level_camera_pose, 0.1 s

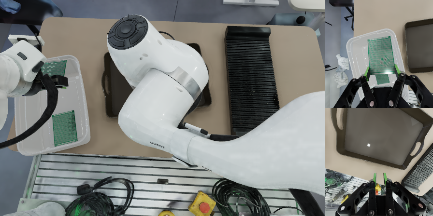R -7 600 237, 14 99 5, 87 -14 47, 24. L -346 592 285, -3 94 34, 99 -1 13, 80. Camera 741, 0 94 34, 100 0 0
R498650309514599505587486547024 L414648321497594534599499513080

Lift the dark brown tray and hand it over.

R499652308515598512579481558024 L407647321492595531597500525039
